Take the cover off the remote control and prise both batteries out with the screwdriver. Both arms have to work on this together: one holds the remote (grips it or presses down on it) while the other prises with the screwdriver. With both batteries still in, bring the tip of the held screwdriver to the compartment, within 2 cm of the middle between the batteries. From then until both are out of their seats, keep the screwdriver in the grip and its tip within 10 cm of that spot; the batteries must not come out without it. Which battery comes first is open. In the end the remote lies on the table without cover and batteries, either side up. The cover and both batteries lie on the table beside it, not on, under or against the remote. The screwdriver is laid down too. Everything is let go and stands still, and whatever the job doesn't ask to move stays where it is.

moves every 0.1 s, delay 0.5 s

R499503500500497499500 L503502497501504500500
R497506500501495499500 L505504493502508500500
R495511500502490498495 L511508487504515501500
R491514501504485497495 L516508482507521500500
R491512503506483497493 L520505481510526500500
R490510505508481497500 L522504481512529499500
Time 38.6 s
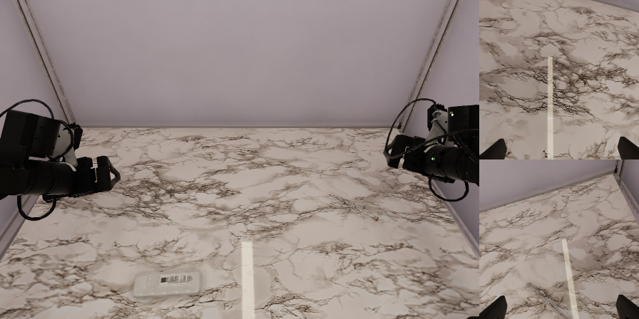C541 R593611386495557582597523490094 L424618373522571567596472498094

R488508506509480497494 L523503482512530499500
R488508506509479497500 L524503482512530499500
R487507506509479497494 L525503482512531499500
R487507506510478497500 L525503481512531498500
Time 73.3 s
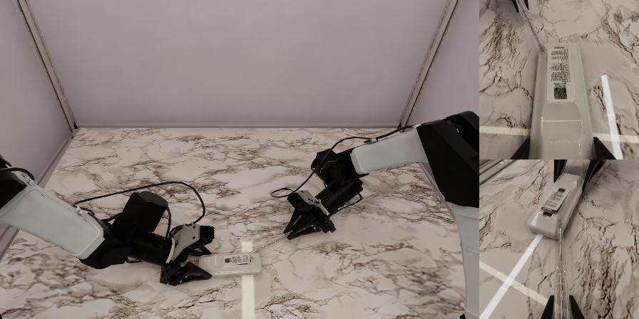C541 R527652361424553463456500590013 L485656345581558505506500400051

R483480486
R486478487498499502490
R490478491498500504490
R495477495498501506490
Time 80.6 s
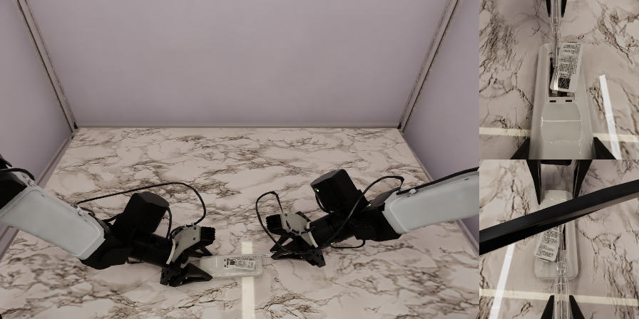C541 R517648341422562495490496599013 L485656344581558504505500400051

R506481495501492498490
R505490491500495500490
R502491494501497502490
R498489499503498504490
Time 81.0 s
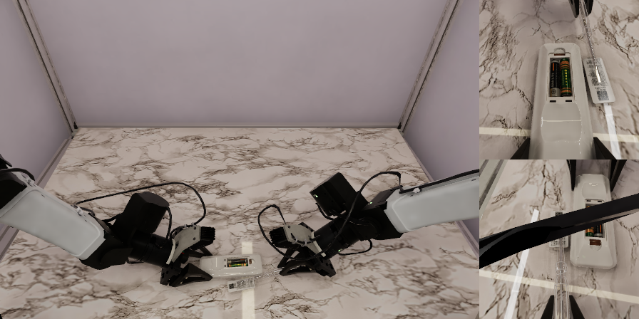C541 R521647339429569485482502598013 L485656344581558504505499400051

R497488501503498504490
R496488501503498505490
R496488501503499505490
R495487502503499505490
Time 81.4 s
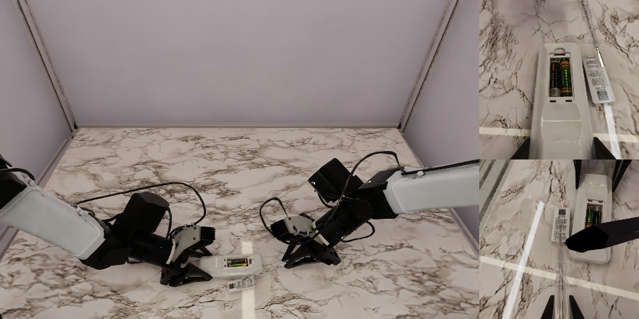C541 R524645338434572480477505597013 L485656344581558504505499400051

R495487502503499505490
R495487502503499505490
R495487502503499505490
R495487502503499505490
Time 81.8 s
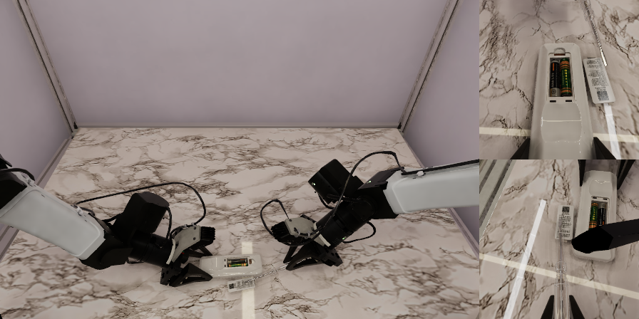C541 R524645338434572480476505597013 L485656344581558504505499400051

R495488502503499505490
R496490502503499504490
R496494502502499503490
R497497502
R497497502
R497497502
R497497502
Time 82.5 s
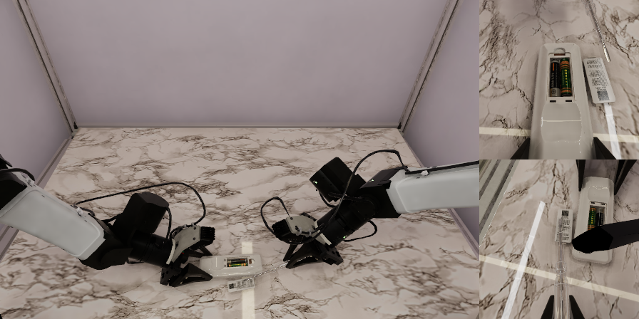C541 R524643338432571481476503597013 L485656344581558504505499400051

R497497502
R497497502
R497498502
R497498502
R498498502
R498498502
R498499502
R499499502
R499499502
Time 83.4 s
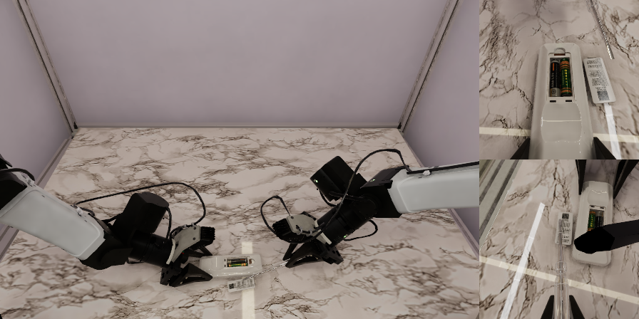C541 R523643338432571481475502597013 L485656344581558504505499400051

R499499502
R499499502
R499499502
R499499502
R499499502
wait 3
R500496502503501498490 L501499502
R500494504505501495490 L504499503
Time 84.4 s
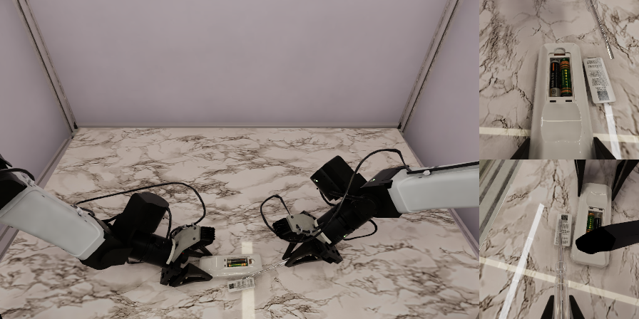C541 R523642338431570481475502597013 L485656344581558504505499400051

R501489507510502489490 L508499506
R504486509514503483490 L512499509501499499490
R508489509516505478490 L516499511
R513493507517507475490 L517500510
R518500508516510473490 L518500508500500500490
R520503508516512472490 L518500507
R519503509516514473490 L517499503
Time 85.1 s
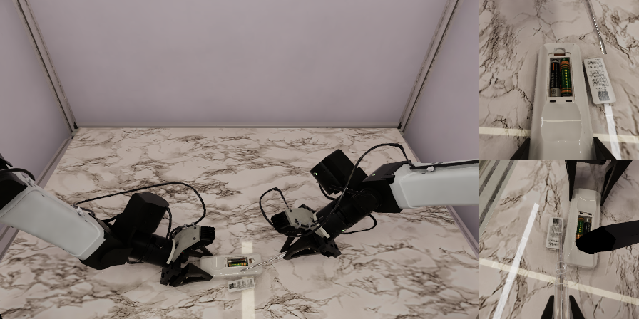C541 R521638342433573488476494597013 L486656345581558505506500400051

R518502508516516474490 L516500501
R515503506516518474490 L512500497
R513504505516520474490 L510500495499503500490
R510504504515521474490 L508500493499504500490
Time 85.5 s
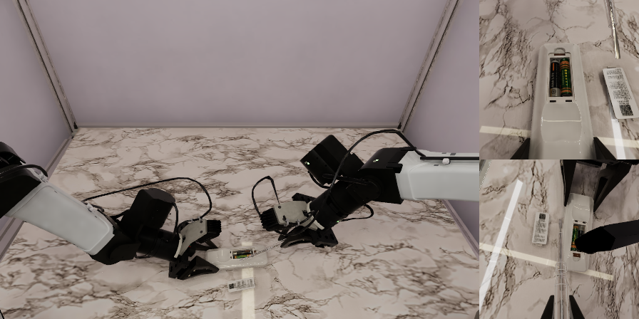C541 R521633343446584503477482596013 L489656350581557508510500400051

R510506503515522473490 L508500493500504500490
R510505500515521473490 L508500493500504500490
R511501499517521472490 L508500493500504500490
R511499497517520472490 L508500493500504500490
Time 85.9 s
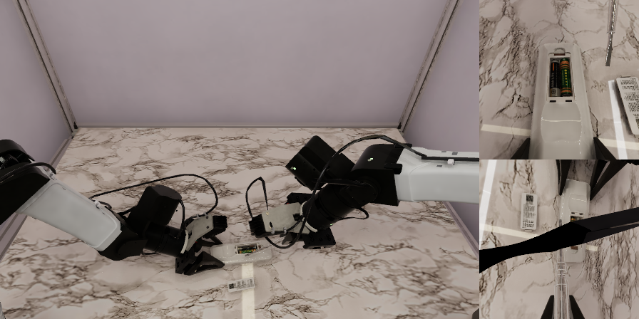C541 R521630343463591520481471594013 L491656352581558510511500401051

R512497497518519471490 L508500493500504500490
R514497498518518471490 L508500493500504500490
R516497498517517472490 L508500493500504500490
R518497500516514475490 L508500493500504500490
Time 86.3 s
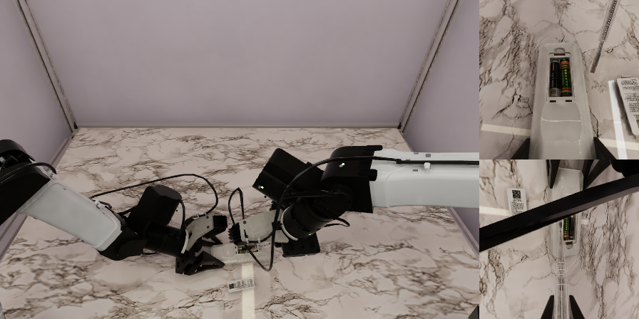C541 R517629341483593534487464592013 L491656352581558510512500401051

R519496501515512477490 L508500493500504500490
R519495502514511478490 L508500493500504500490
R517494503513508481490 L508500493500504500490
R517498504511506484490 L508500493500504500490
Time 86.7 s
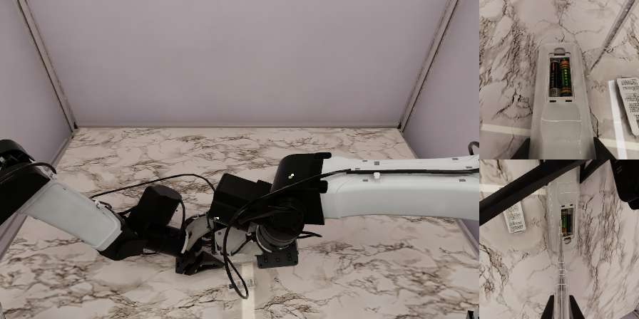C541 R512628339505590544492456590013 L491656352581558510512500401051

R519500504509503486490 L508499493500504500490
R517501504508501488490 L508499493500504500490
R513502505508500490490 L508500493500504500490
R512502505508500490490 L508500493500504500490
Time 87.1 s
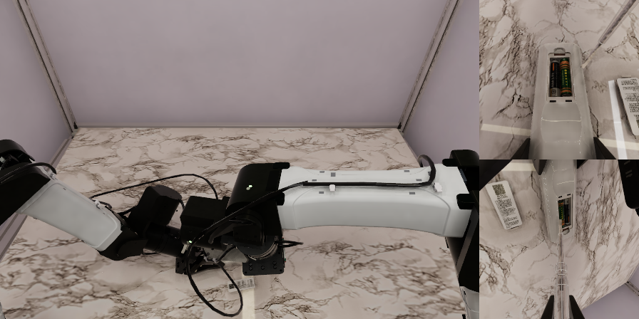C541 R511628338520585548496451587013 L491656352581558510512500401051

R512502505508500490490 L508500493500504500490
R512502505508499490490 L508500493500504500490
R512502505508499490490 L508500493500504500490
R512502505508499490490 L508500493500504500490
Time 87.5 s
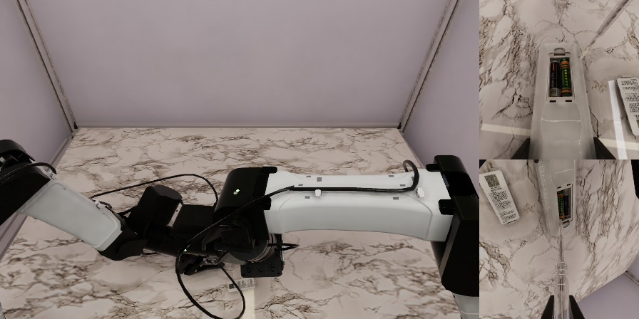C541 R513628337525584549496451587013 L491656352581558510512500401051

R512503505507499490490 L508499493500504500490
R512503504507499490490 L508500493500504500490
R512503504507499490490 L508500493500504500490
R512503504507499490490 L508500493500504500490
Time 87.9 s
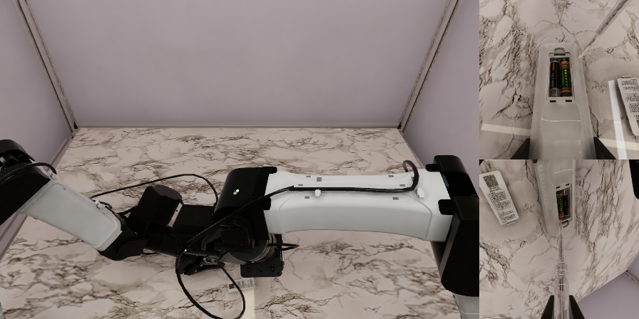C541 R513628338525583549497450587013 L491656352581558510512500401051

R512503504507499490490 L508500493500504500490
R512503504507499490490 L508500493500504500490
R512503504507499490490 L508500493500504500490
R510502504505499492490 L508500493500504500490
R507500504504499495490 L508500493500504500490
R505497504503500497490 L508500493500504500490
R505497503503500497490 L508499493500504500490
R504497503503500498490 L508499493500504500490
R504498503503500498490 L508500493500504500490
